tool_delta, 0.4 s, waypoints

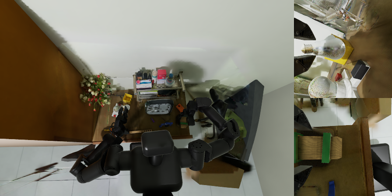R 342 1258 231, -2 98 -18, -100 -1 6, 72. L -209 1199 319, 4 46 89, -93 34 -13, 32. Camera 1344, 0 94 33, 100 0 0

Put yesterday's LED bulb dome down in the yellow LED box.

R500500500500500500501 L421456587495513543468
